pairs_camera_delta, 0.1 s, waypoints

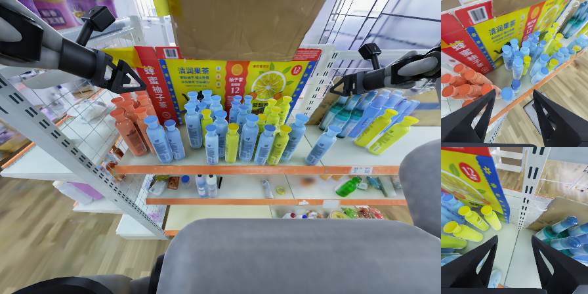R 450 -219 533, -22 -14 97, 96 -21 19, 62. L -226 -167 368, 44 -1 90, 82 42 -39, 69. Base. Camera 494, 0 -69 -72

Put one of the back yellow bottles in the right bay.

R: position x=-98 y=+7 z=+34 rotation rx=+3.1 ry=-4.0 rz=-2.2 grip=+1 | L: position x=+0 y=+0 z=+0 rotation rx=-0.1 ry=+0.3 rz=+0.4 grip=+1 | base forward=+0 left=+0 turn_left=+0.0
